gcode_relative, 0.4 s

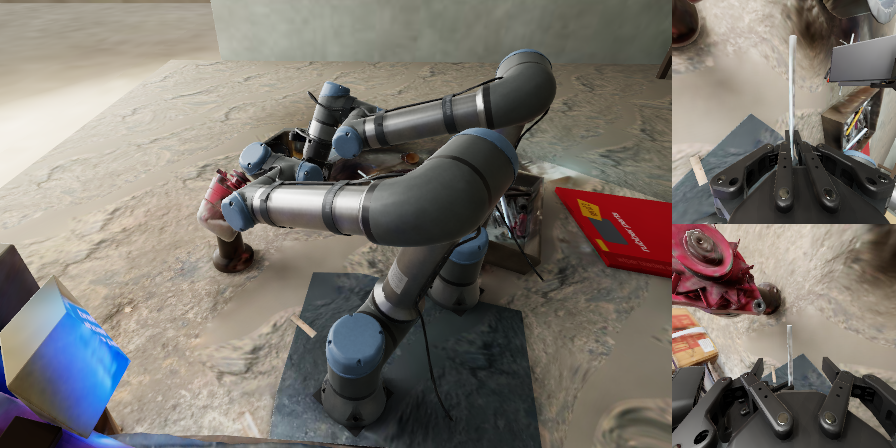R 442 -48 237, 4 44 -90, -8 -89 -44, 88. L 355 -12 199, -5 -51 -86, -8 -85 51, 9. Camera -307 589 892, 55 -56 -62, -72 -69 -1

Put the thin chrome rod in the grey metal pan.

T1 G91 G1 X1.0 Y9.2 Z-14.7 A0.0 B0.0 C0.0 S45.1
T2 G91 G1 X0.0 Y0.0 Z0.0 A0.0 B0.0 C0.0 S0.3
